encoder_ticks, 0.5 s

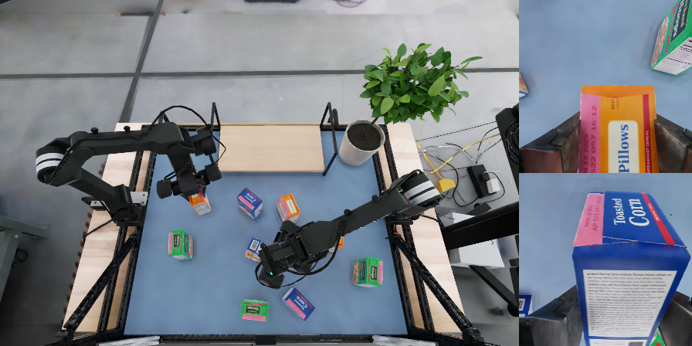R joints 22 116 86 -39 10 -132, -149 -18 90, 2 40 -92, -89 42 17, 40. L joints 24 87 61 -67 28 92, 20 211 137, -46 -16 -87, -36 93 2, 39. Camera -253 14 920, 41 0 -91, 0 -100 0
2295,3372,3031,1606,2156,541,40,2316,3035,2740,1280,2372,3100,39

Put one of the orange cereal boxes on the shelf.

2265,3329,2965,1820,2075,936,33,2373,3142,2944,1309,2386,2847,31
